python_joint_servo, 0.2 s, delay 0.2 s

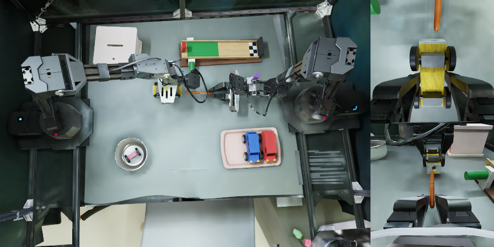R joints -19 18 65 -13 -63 2, 78 -90 36, 10 93 -35, 99 -10 0, 7. L joints 13 19 11 0 60 16, 98 74 41, -1 0 -100, -100 6 1, 36. Camera -213 25 1029, 18 -1 -98, -6 -100 0
right.servo_j([-0.328, 0.312, 1.136, -0.220, -1.107, 0.029])
right.gripper.move(0.007)
left.servo_j([0.235, 0.326, 0.193, -0.006, 1.041, 0.279])
left.gripper.move(0.036)

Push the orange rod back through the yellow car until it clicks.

right.servo_j([-0.306, 0.314, 1.106, -0.188, -1.079, 0.031])
right.gripper.move(0.000)
left.servo_j([0.226, 0.319, 0.207, 0.009, 1.030, 0.307])
left.gripper.move(0.000)
